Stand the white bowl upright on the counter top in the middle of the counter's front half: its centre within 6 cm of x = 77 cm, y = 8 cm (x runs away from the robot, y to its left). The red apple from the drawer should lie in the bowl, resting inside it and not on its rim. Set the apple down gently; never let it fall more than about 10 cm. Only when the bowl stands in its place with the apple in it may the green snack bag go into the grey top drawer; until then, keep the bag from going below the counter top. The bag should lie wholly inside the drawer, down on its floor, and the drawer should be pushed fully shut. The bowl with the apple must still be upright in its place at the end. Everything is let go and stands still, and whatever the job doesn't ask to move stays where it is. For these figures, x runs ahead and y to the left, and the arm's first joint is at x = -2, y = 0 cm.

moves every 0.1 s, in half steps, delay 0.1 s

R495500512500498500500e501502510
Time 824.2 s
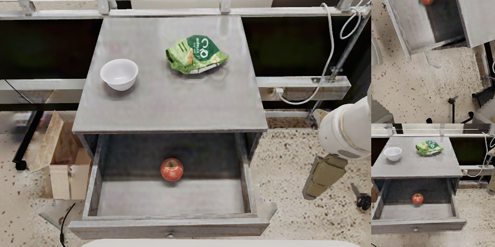C553 R564625326483595528471522407166e566587217

R481502545502490498500e505504540
R457506589504480496500e508510585
R428512631506470496500e502518627
R395520662508462495500e490526660
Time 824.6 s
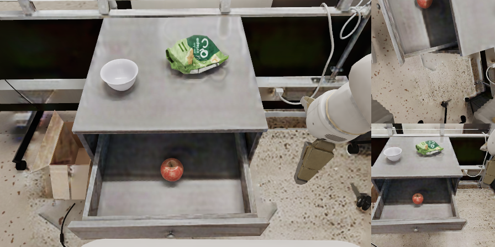C553 R559625338482594529480525405166e566589228

R360528682509458493500e468534684
R323536685509454493500e439542696
R292544679511452491500e411550696
R267550665511454489500e384556684
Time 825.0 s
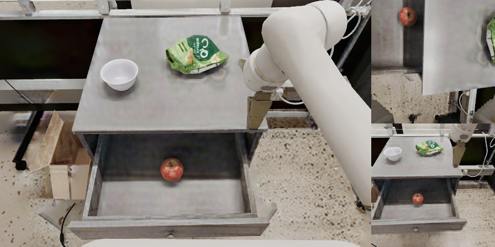C553 R530629373479593530511533406166e558595262

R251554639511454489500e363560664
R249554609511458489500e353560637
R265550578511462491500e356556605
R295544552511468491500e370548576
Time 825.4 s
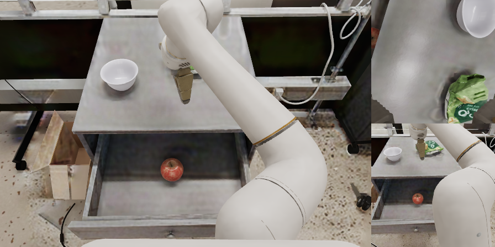C553 R483638399477592532540539417166e533606292

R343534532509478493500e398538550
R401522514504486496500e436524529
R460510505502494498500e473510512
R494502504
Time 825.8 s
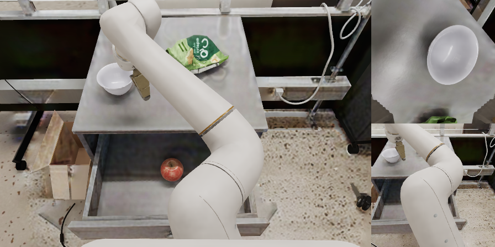C553 R456644404476591533553541426166e515613302

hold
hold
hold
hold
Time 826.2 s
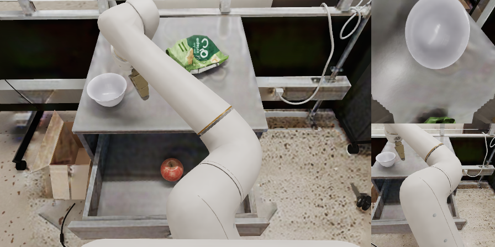C553 R456644405476591533554541426166e515613302

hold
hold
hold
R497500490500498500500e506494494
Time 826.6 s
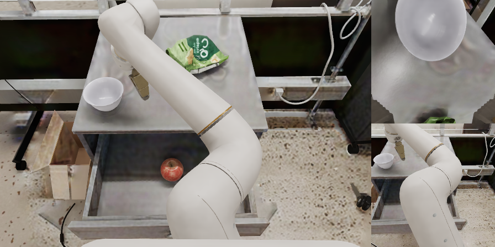C553 R456644405476591533553541426166e515613301

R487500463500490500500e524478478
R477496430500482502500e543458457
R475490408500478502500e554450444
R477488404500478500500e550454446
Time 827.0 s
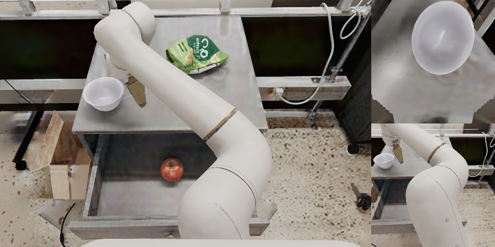C553 R452645396473591530560541431166e520609297

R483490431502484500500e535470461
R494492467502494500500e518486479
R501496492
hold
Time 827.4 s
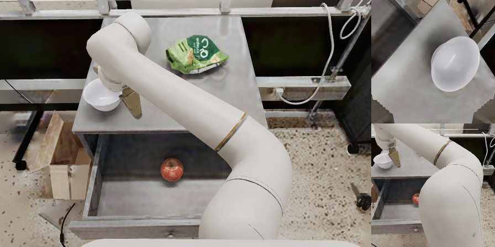C553 R450644384470591529566541437166e526603290

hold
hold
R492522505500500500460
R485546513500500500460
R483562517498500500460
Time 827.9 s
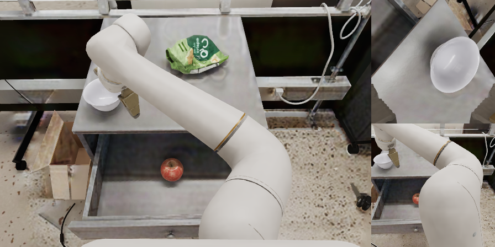C553 R448646385470591529566542437144e526604291

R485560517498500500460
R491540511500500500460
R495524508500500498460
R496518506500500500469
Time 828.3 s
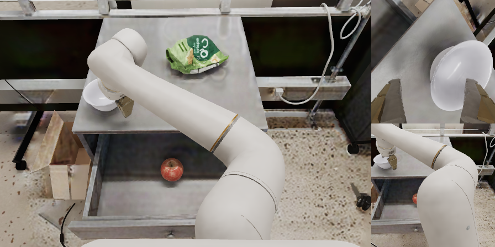C553 R446656388470591529566541437084e525606293

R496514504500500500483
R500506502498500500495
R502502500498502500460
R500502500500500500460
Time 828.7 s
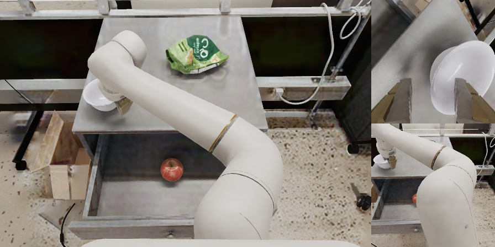C553 R445657388470591529566541437054e525607294

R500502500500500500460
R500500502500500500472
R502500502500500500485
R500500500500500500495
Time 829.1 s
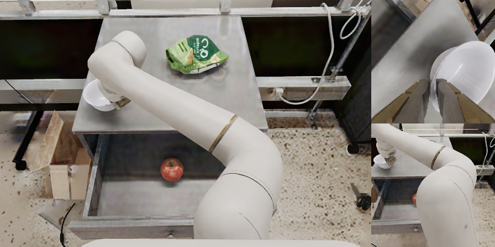C553 R445658388470591528566541437006e524607294

R500500500500500500495
R500500500500500500495
R500466500
R500432500
R496444502
R494478502
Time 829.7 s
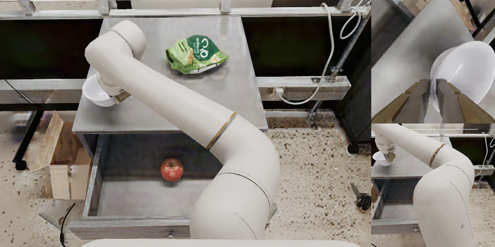C553 R446651389471591528566540436006e523606294

hold
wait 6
R526500502
R552500504500498500495
R569498509500498500495
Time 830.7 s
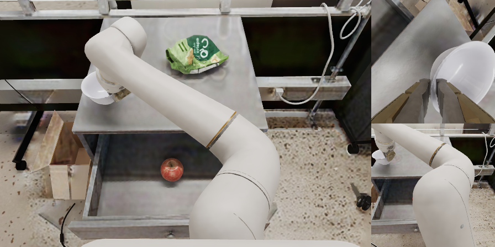C553 R448650389470591528566541437006e524606294

R569498509502496500495
R568500507
R570498505500498500495
R568498507500496502495
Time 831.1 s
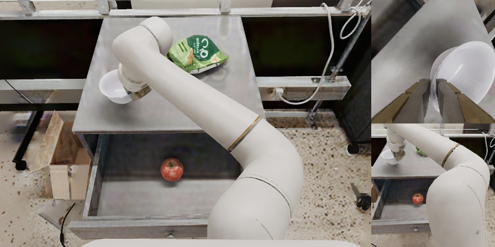C553 R461650390470591527569541440006e532605291

R568498507500496502495
R570502507500496500495
R568504507
R568504507500496500495
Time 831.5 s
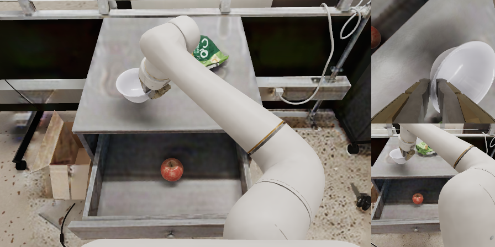C553 R474650391469591526571541442006e538606289

R568504507
R569504509500498502495
R562504507500496502495
R544504505
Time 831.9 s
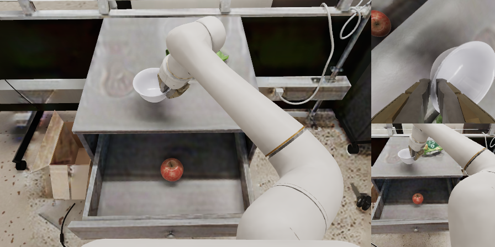C553 R486650393467591525573541445006e544606287

R532510502
R530514502500498500495
R530514502
R524512502
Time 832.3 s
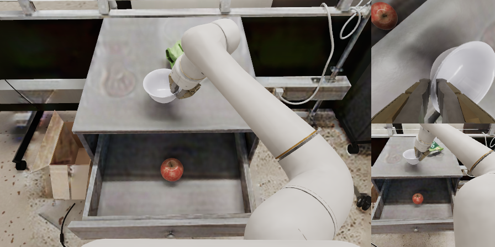C553 R493652394467591525573541446006e547607287

R516508501
R510510501
R506512500
R504512500
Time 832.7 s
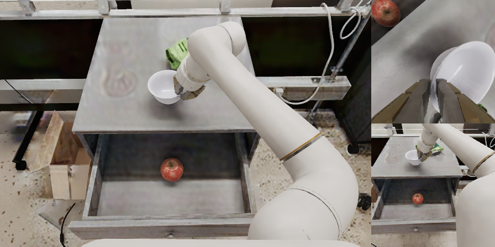C553 R495654394467591525573541446006e549607286

R504512500
R502512500
R504512498
R504508500
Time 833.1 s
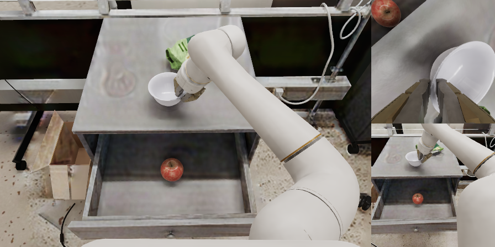C553 R495656394467591525573541446006e549608286

R504504500500500500535
R502500500500500500535
R504500500500500500526
R504502500500500500508
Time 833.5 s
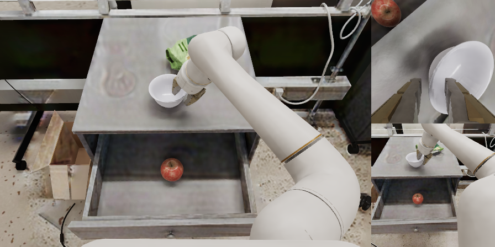C553 R496657394467591525574541446036e550608286

R502502500
R502502500
R502504500
R502504498
R502504498
hold
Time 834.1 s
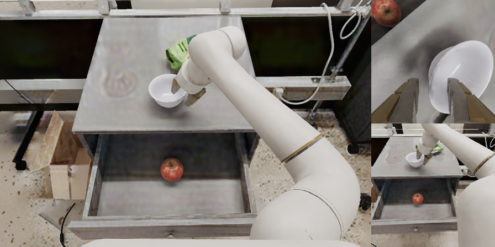C553 R496657394467591525574541446040e550608286

hold
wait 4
R515460489500498498520
R530420478500498498520
R521434461504490494540
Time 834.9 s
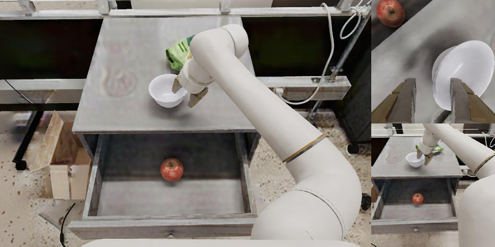C553 R498653392467592524574540447053e550607285

R506474446507482488540
R497508438507480485539
R497518438509482485521
R492530441507480485508
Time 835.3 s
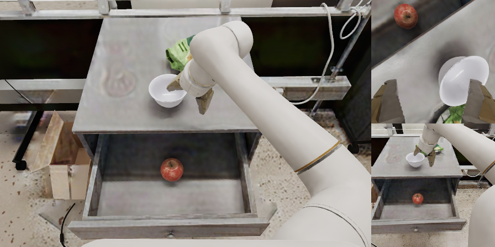C553 R499649382472593524583536457105e553602276

R492534445507480485500
R490540451507478485500
R490544453507478485500
R489548457509480485500
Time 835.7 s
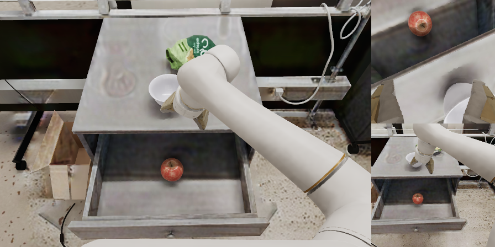C553 R497658372479594526592528472109e556598268

R489550459509480483500
R489552465507478483500
R486554469507478485500
R486558473507480485500
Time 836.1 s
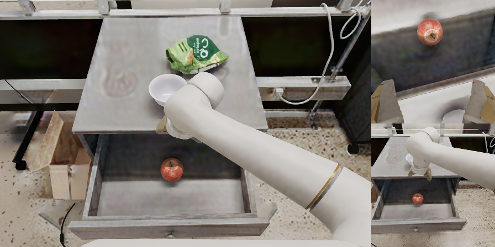C553 R495669364486595529598518488109e556596263

R488560477507480485500
R485562481505480486500
R483562483505482486500
R483566485505482486500
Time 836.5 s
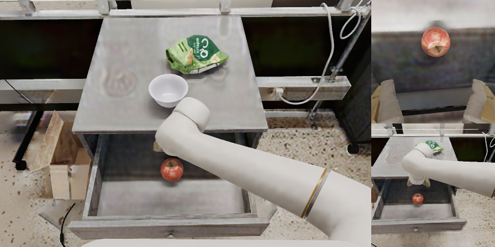C553 R493681360492594532600508502109e556595263

R483566485505482486500
R489540491503488492500
R488534493500492494500
R488538495502492494500
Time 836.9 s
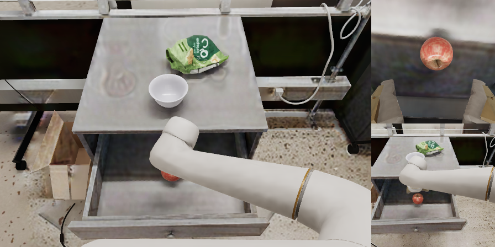C553 R491691358496594535599500512109e554596265

R487542493502490494500
R490528495500492494500
R494522498500494496500
R494522502
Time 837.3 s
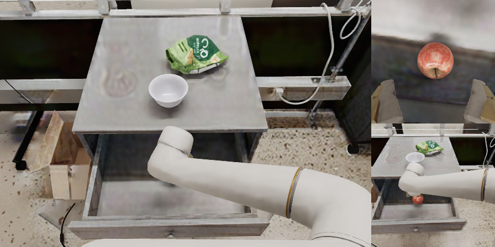C553 R489697358498593536598496517109e553597268

R496520502500496498500
R494516500
R496514500500496496500
R496514502
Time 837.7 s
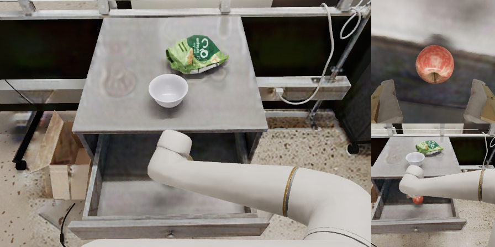C553 R489701358498593537598494519109e553598269

R496512502
R498512502502498498500
R498510502
R498508500
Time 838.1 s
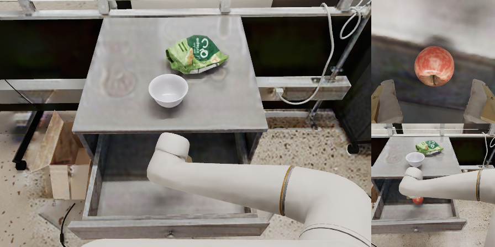C553 R489703358499593538598493521109e552598270

R496504500
hold
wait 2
R497522508
R499542516
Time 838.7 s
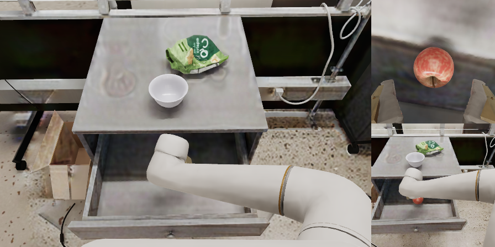C553 R488704359499592538598493521109e552599272

R501556518
R500556520
R501544514
R501530510
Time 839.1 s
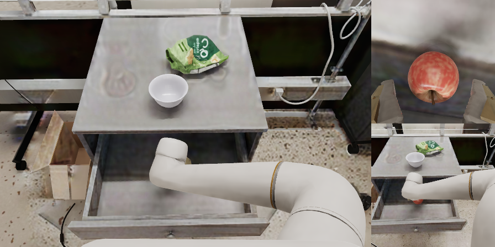C553 R488713362499592538598493521109e550602277

R500514506
R500506502
R500500502500500500460
R500500502500500500460
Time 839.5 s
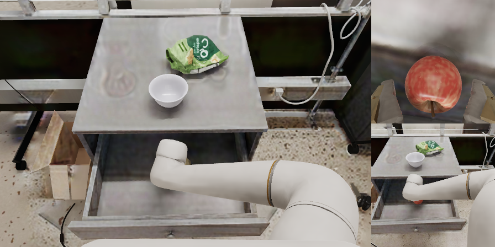C553 R488716363499593538597493521103e549603280

R500500502500500500460
R500500502500500500460
R500500502500500500460
R500500500500500500460
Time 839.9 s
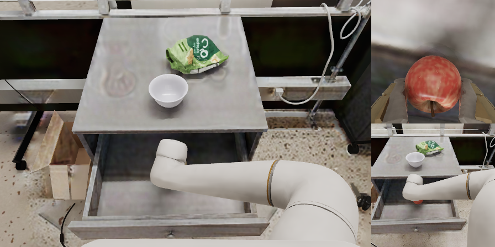C553 R488716363499593538597493521077e549603279

R500500500500500500460
R502470476
R502440452
R500402468
R501386492
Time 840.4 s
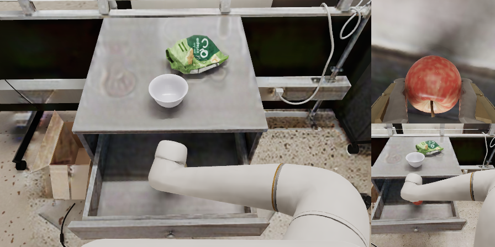C553 R488710358499593537597492521077e551600274

R498424502
R500470502
R502496500
R502498498
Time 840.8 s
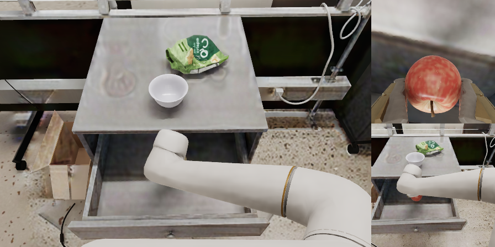C553 R488698357499593538597493521077e552597268

R502498498
R502496500
R502496500
R502496500
R502496500
R502496500
R502496500
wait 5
R500458496
R499416492502500502490
R496390496508500505490
R498392496508500505490
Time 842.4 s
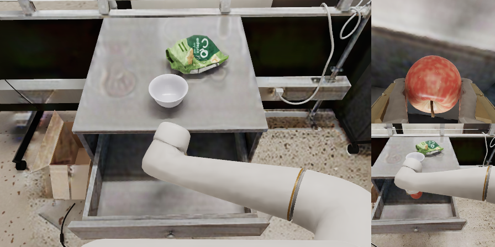C553 R488688356498592538597493521077e553595264

R500392504508502507490
R499392512508502507490
R502398528508502505490
R499404540508502505490
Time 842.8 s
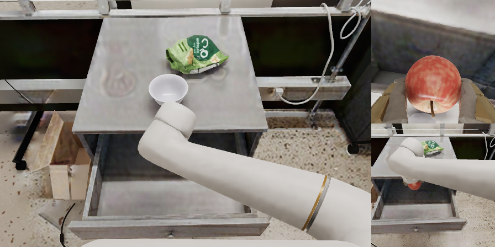C553 R488666357495590542598495520077e555592256

R494420548506500506490
R494430552506500506490
R496448552
R494454550502500502490
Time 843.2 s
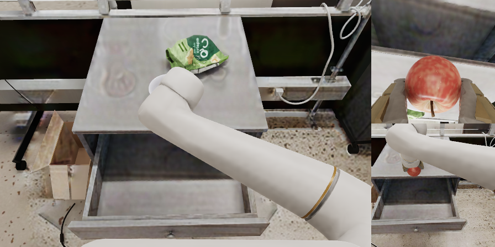C553 R488649367492588546598498519077e554592259

R494462552504500502490
R494464554
R494472558502500502490
R491478562502500504490
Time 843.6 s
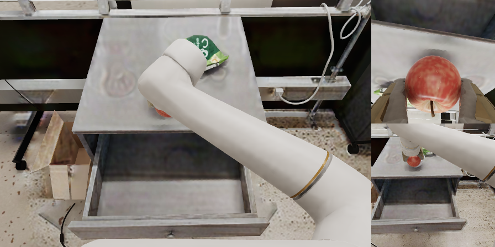C553 R488640377491587548598499519077e551594266

R493488564
R493494566
R493502542
R493508536
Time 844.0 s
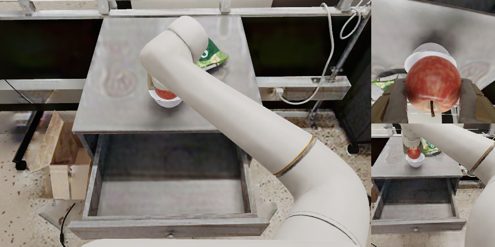C553 R487637388490587549598501519077e546597275

R497506540
R495508542
R494508528
R494510522
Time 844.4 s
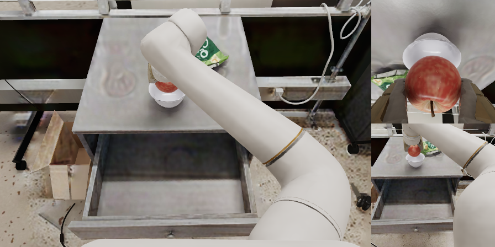C553 R487637395490587549598501519077e543600280

R496510520
R497512518
R497510516
R497508514
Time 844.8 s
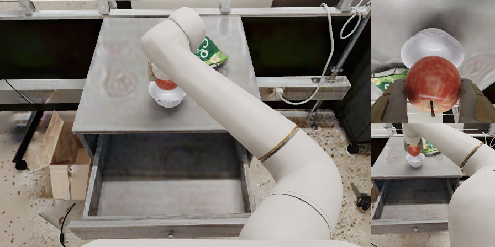C553 R487638398490587548598501519077e541602283

R497508514
R497508514
R497508512
R495506510
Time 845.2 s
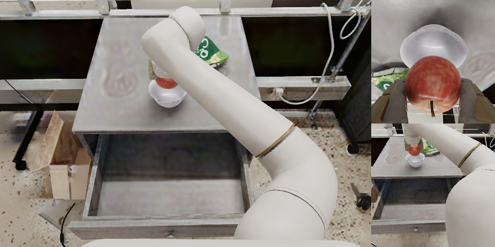C553 R487639401490587549598501519077e540603285

R496504506
R496504504
R498504502
R498504502
R498504502
R498504502
R498504502
R498502502
hold
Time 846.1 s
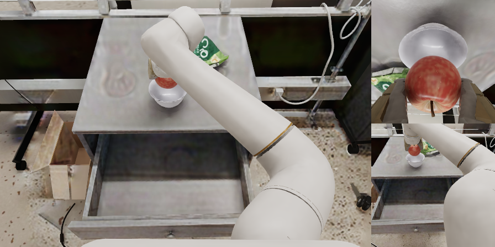C553 R486640401490587548598501519077e540603286

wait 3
R500518502
R500532502
R504536498
R504526498
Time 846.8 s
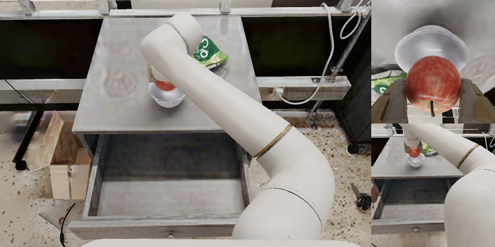C553 R486644402490587549598500520077e540603286

R504520498
R502518498
R504514500
R502512500
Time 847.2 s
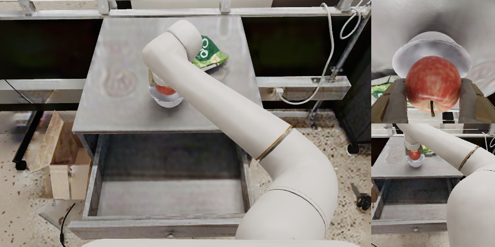C553 R486648402490587549598500520077e541603285

R502512500
R502512498
R504512498
R502508500
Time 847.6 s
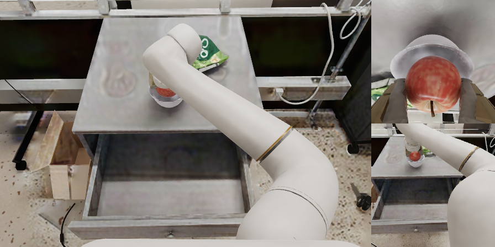C553 R486650402490587549598500520077e542604285

R502504500502500500514
R502502500502500500514
R502500498500502500512
R502500498
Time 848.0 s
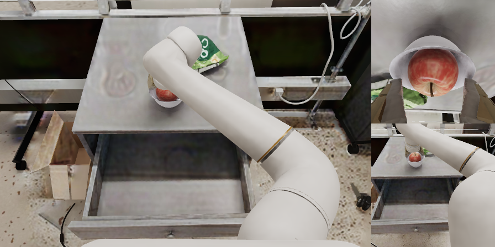C553 R486651402490586549598500520089e542604285

hold
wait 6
R500460500
R502422500
R506436525506500502465
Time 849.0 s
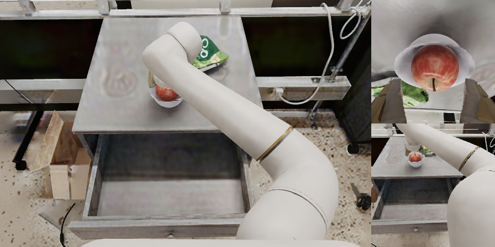C553 R487646402491587549598500519090e541604286

R515474545508502503465
R524504556508504501478
R524512558508506501495
R526516556508506501500
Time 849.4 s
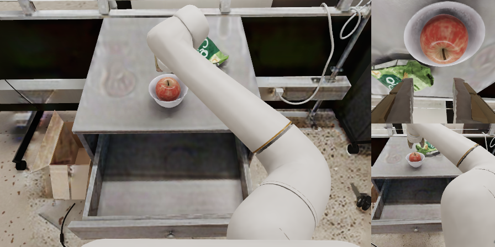C553 R490640410491584554599500517056e539605289

R528518556508504501500
R519514534
R522514530502504500500
R521510534504502500500
